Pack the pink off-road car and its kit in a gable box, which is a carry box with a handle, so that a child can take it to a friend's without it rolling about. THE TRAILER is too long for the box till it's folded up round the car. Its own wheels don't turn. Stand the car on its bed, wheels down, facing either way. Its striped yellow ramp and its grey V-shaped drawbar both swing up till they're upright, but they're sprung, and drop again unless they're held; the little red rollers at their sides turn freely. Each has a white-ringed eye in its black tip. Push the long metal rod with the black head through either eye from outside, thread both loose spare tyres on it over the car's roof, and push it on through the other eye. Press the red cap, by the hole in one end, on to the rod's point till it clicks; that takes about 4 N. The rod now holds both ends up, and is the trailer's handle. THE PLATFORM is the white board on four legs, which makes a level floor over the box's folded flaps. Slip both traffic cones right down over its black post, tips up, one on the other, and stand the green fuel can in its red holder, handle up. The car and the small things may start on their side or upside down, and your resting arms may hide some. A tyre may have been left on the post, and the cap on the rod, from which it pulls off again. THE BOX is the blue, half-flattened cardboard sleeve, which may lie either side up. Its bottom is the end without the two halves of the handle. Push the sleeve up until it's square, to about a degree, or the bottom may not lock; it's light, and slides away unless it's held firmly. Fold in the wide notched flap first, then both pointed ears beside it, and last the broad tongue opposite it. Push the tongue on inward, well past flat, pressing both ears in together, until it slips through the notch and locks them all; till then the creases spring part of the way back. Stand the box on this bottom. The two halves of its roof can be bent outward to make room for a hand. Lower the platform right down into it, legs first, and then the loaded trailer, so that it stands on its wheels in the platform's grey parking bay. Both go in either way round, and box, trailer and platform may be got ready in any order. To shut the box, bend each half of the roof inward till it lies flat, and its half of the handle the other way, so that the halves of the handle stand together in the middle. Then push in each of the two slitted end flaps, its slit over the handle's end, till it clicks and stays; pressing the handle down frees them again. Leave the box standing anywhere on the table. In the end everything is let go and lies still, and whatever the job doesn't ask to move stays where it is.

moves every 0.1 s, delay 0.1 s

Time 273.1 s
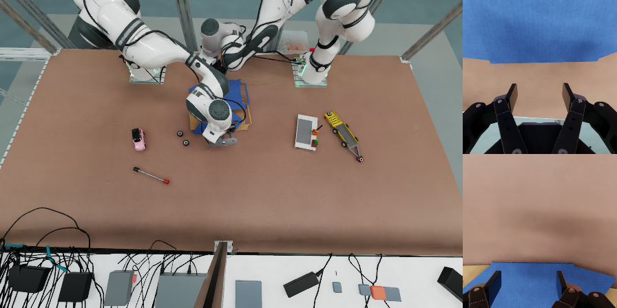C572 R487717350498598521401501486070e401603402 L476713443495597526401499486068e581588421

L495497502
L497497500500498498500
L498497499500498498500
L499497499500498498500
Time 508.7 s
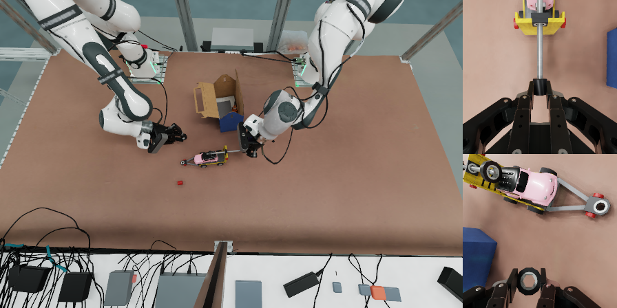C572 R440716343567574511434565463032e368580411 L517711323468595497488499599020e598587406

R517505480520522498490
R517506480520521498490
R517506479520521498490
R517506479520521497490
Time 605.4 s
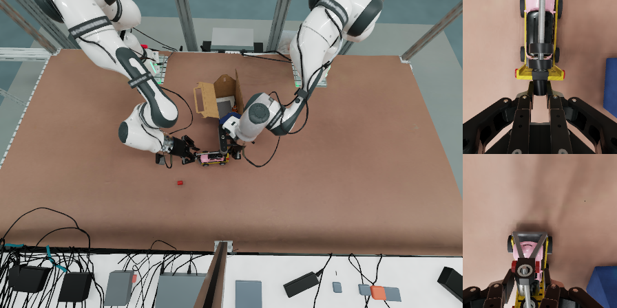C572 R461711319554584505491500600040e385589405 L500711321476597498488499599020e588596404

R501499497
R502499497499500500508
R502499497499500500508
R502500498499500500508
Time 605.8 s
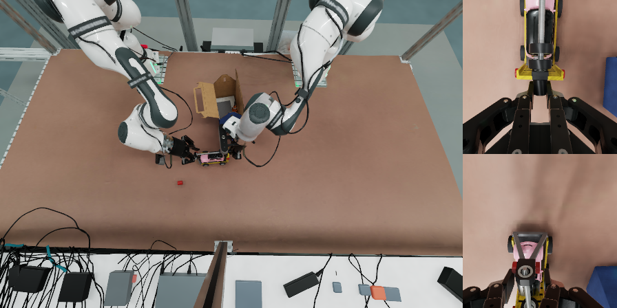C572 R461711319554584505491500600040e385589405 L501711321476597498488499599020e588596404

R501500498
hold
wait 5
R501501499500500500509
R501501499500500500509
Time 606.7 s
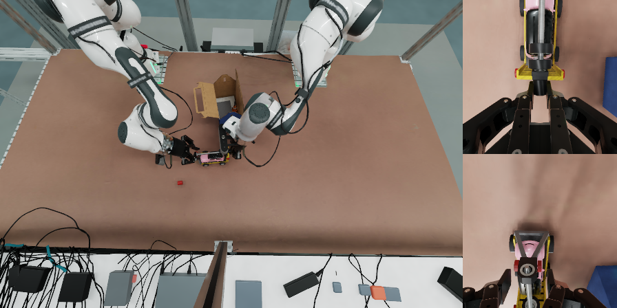C572 R461711319554584505491500600049e385589405 L501711321476597498488499599020e588596404

R501501499500500500509
hold
hold
hold
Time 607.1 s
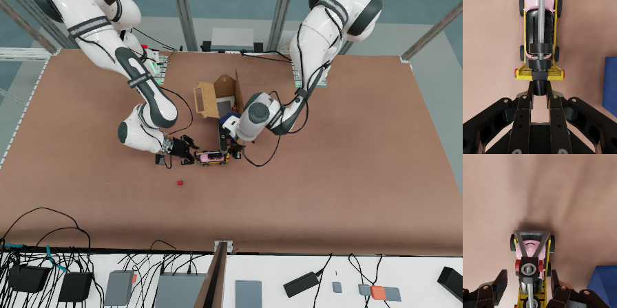C572 R461711319554584505491500600057e385589405 L501711322476597498488499599020e588596405

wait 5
R497491499
R493479499
R490465499
R485454502
R484460505
R475465498
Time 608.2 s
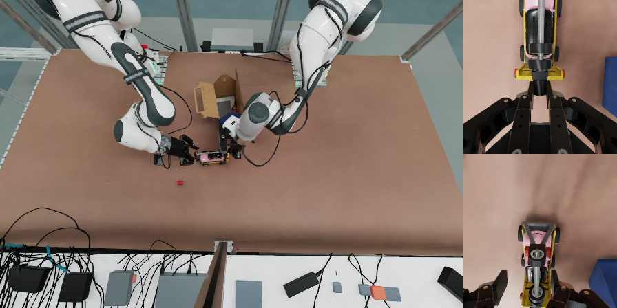C572 R461704316556583503490502600057e384588407 L501711322476597498488499599020e588596405

R467472491503501501500
R468482492503501501500
R467496485503500501495
R468508481503499500495
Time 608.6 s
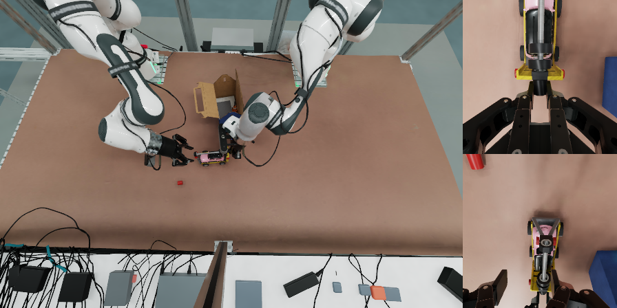C572 R456696312557582503492502600057e382585408 L501711322476597498488499599020e588596405

R468517476
R468524470502498499500
R468528467502498498500
R470527466502498498500
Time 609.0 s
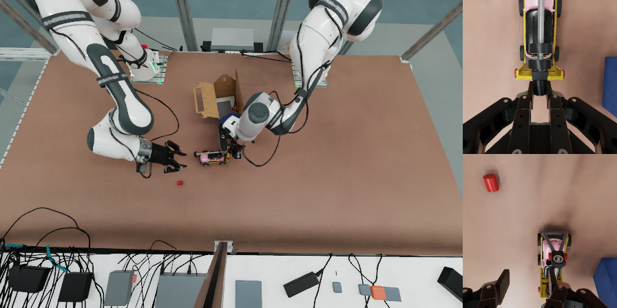C572 R448699305559581503493502600052e379589404 L501711322476597498488499599020e588596405

R471526466502498497495
R472524466502498497495
R474521469502498497495
R480516476502498498500
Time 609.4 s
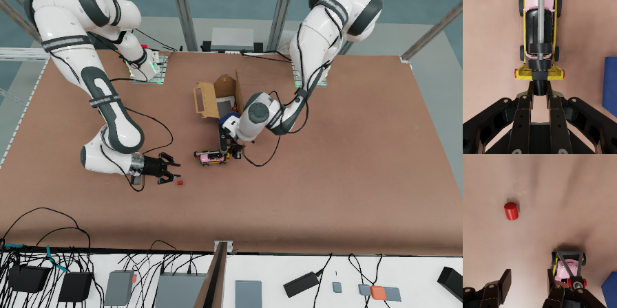C572 R440707296561579504492501600048e376598396 L501711322476597498488499599020e588596405

R485516482
R488516488501498499500
R490516491
R490515494
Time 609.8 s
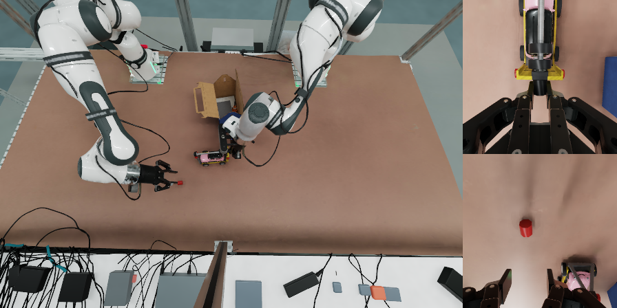C572 R436713290563577504492501600047e374605391 L501711322476597498488499599020e588596405

R490512495
R491509496
R491508497
R491507497
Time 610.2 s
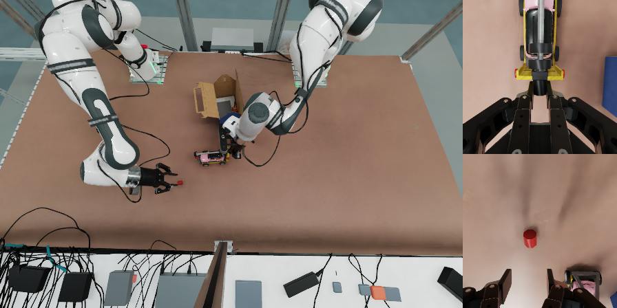C572 R435717288564577504492501600047e374609388 L501711322476597498488499599020e588596405

R490507498
R490506499
R491504500
R491502501
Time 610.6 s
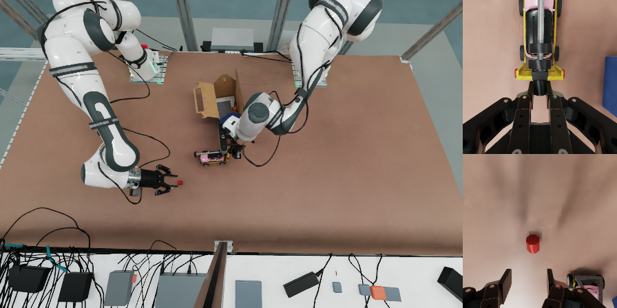C572 R434719286564577504492501600047e374611387 L501711322476597498488499599020e588596405

R492501502
R492500502
R492500502
R493500502
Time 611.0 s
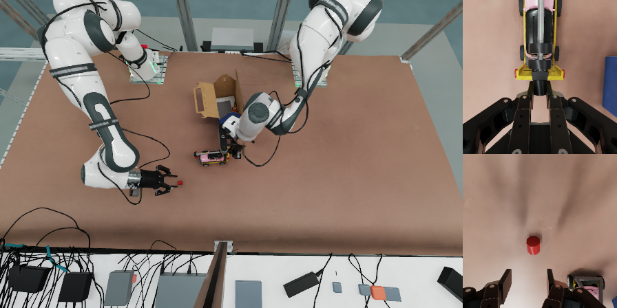C572 R434719286564577505492501600047e374612387 L501711322476597498488499599020e588596405

R494501501
R496502501
R498502501
hold
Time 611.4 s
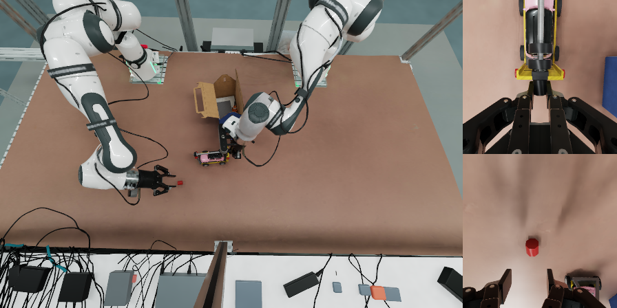C572 R432719287564577506491500600047e373612387 L501711322476597498488499599020e588596405

hold
hold
hold
hold
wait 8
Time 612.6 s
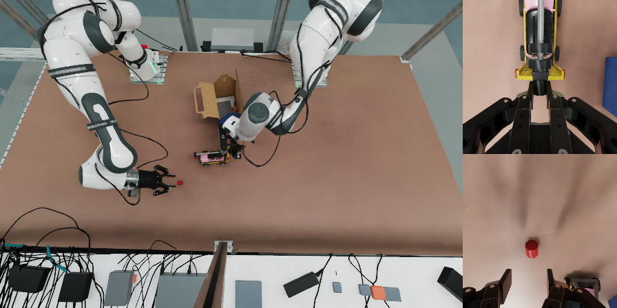C572 R432719287563577506490500600047e373612387 L501711321476597498488499599020e588596405

hold
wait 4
R502511500
R504522500
R505531500
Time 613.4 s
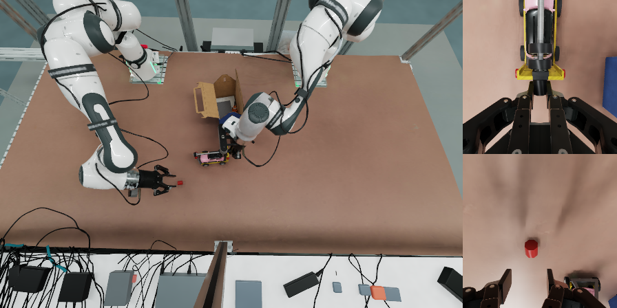C572 R432719287563577506490500600047e373612387 L501711321476597498488499599020e588596405

R506535498
R505531495
R504525494
R503515493497500499491
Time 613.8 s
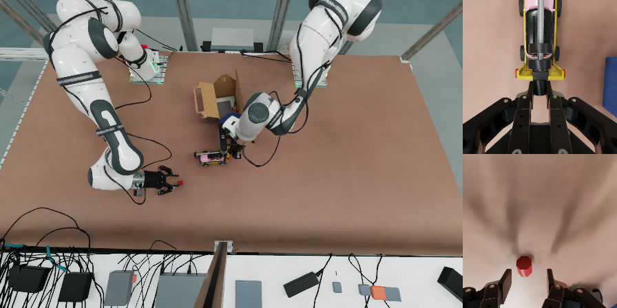C572 R434729289563577508491497600047e374617385 L501711321476597498488499599020e588596405

R502508493496499499492
R501503493496499499492
R501502494496499499500
R500502495497499499500
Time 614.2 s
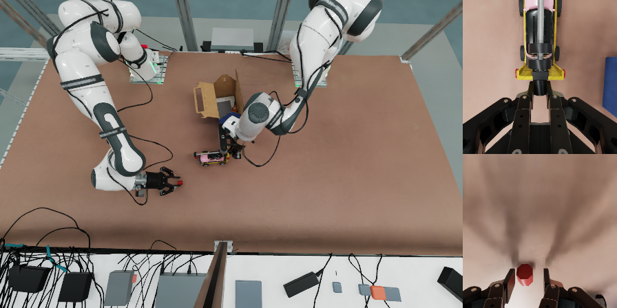C572 R434731288563577508491497600039e374619384 L501711321476597498488499599020e588596405

R500503495497499499500
R500503496497500499500
R500503497
R501501498
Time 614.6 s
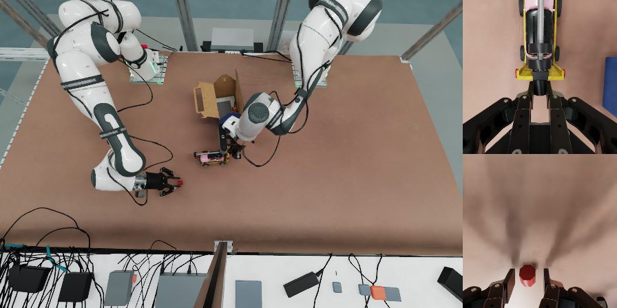C572 R434731287563578507490499599039e374620384 L501711321476597498488499599020e588596405

hold
R501498500500500499493
R501498500500501499493
R500498500500501499493
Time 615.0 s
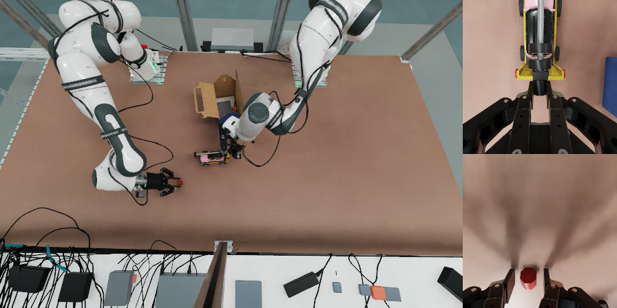C572 R434732287563578506490500599036e375620384 L501711321476597498488499599020e588596405

R500498500
hold
hold
hold
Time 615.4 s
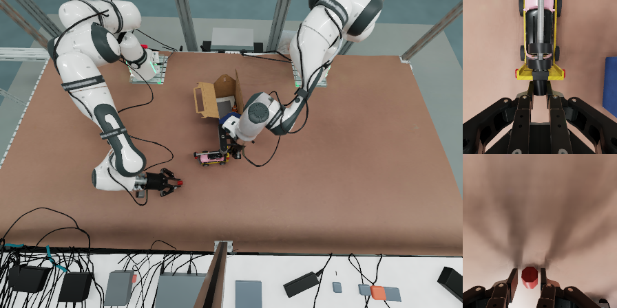C572 R434732287563577506490500600032e374620384 L501711321476597498488499599020e588596405

hold
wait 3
R500499502500500500468
R500499502500500500468
R500499502500500500468
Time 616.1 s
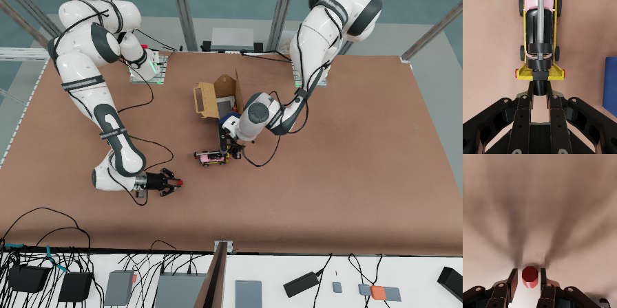C572 R434732287564577506491500600026e374620384 L501711321476597498488499599020e588596405

R499499501500500500480
R499499501500500500480
R499499501500500500480
hold
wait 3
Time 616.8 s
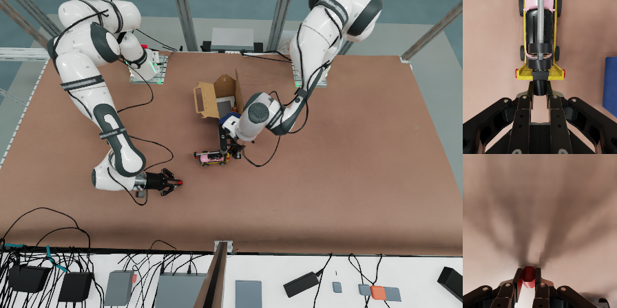C572 R434732287564577506491500600020e374620384 L501711321476597498488499599020e588596405

R501485504
R502472507
R504467521
R505468534
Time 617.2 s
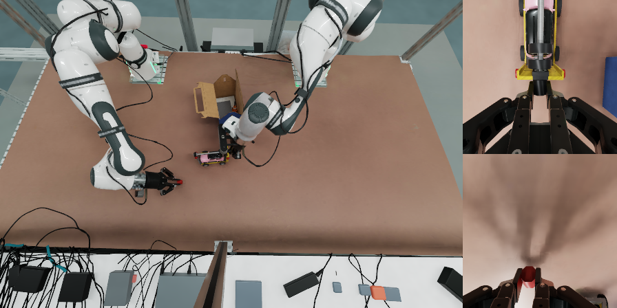C572 R435728288564577506490501600020e374617385 L501711321476597498488499599020e588596405

R505473545
R503483537
R502485539
R503485539501501501490
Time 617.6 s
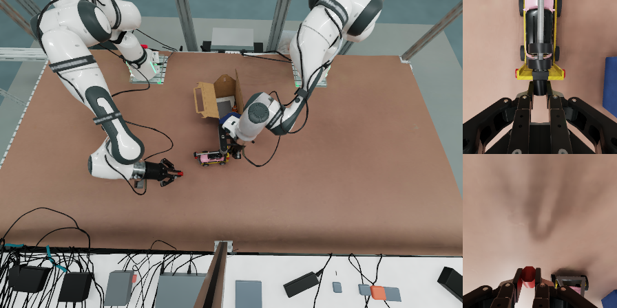C572 R437720297564576506490501600020e374604391 L501711321476597498488499599020e588596405

R504484541
R503486533
R505485529
R506486524
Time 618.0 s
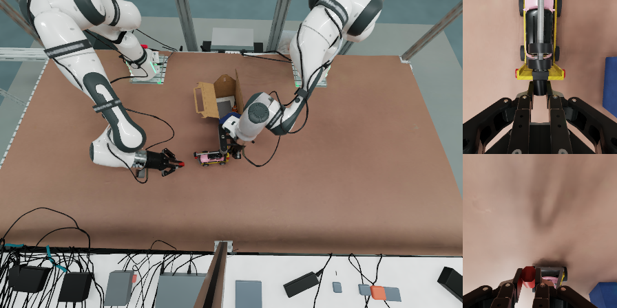C572 R438717308564577506491499600020e374595397 L501711321476597498488499599020e588596405

R508488520
R508490517499502500490
R507492511
R508494506
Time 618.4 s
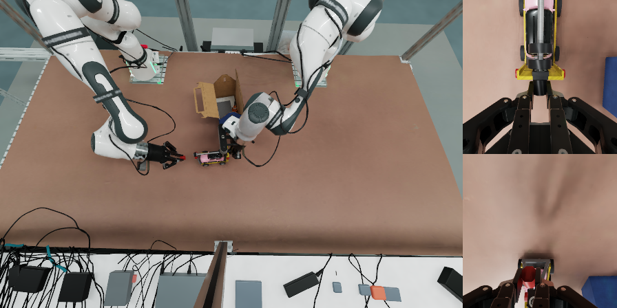C572 R440714315564576506491499600020e374590401 L501711321476597498488499599020e588596405

R509495502
R512496498
R513497497
R514497496
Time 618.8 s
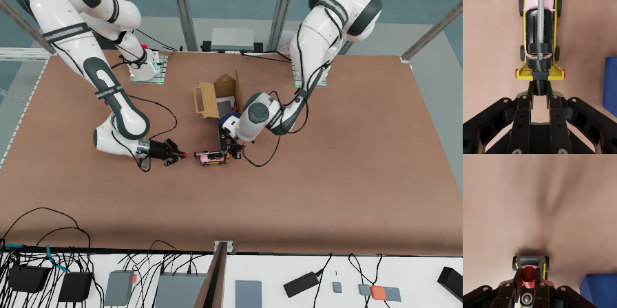C572 R442713318564577506492500600020e374588403 L501711321476597498488499599020e588596405

R513497496
R510497495
R507497494
R505497494
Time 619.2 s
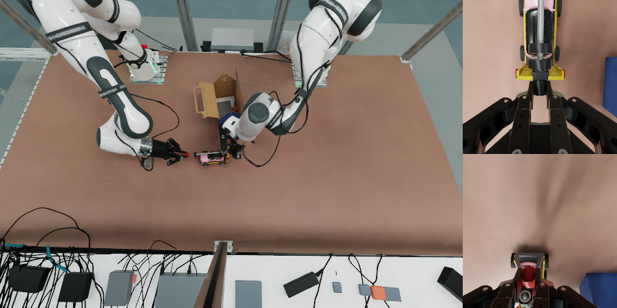C572 R444713319564577506491500600020e375588403 L501711321476597498488499599020e588596405

R505497494
R505498494
R504498494
R502498495
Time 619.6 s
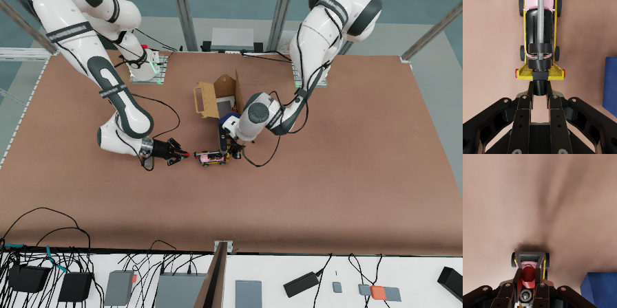C572 R445713318564577505492501600020e376588403 L501711321476597498488499599020e588596405

R501499495
R499500497
R499502498
R499502500
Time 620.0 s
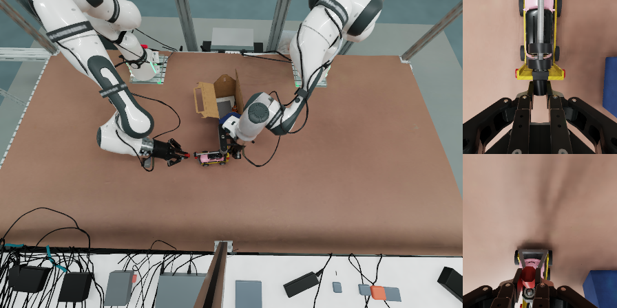C572 R446712317564577504493501600020e376588403 L501711321476597498488499599020e588596405

R500502500
R501502501
R501502501
hold
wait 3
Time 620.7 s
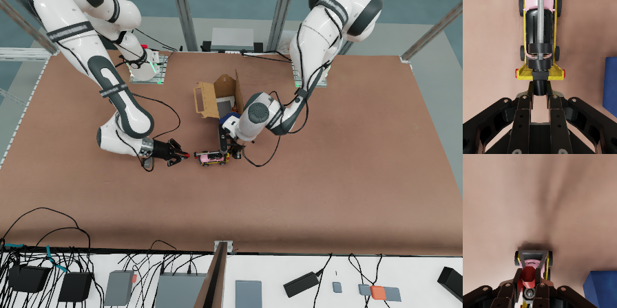C572 R445712317564577504493501600020e376588403 L501711321476597498488499599020e588596405

hold
hold
hold
hold
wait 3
